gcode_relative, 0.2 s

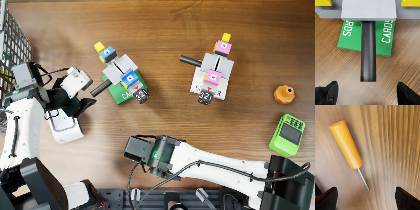R 122 -8 88, 13 -15 -98, 97 -17 16, 64. L 317 264 126, 41 -49 -77, -77 -64 -1, 63. Camera 30 32 906, 30 1 -95, 0 -100 -1

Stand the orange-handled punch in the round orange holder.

T1 G91 G1 X-4.3 Y8.9 Z-4.9 A-3.3 B1.3 C2.9 S64.0
T2 G91 G1 X0.0 Y0.0 Z0.0 A0.0 B0.0 C0.0 S62.0
